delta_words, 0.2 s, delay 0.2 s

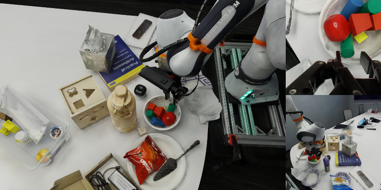R 112 751 365, 9 94 -33, -65 31 69, 40. Camera 848, 0 89 46, 100 0 0

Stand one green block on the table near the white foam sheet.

R down 6 near 1 tipaway 0 close 1
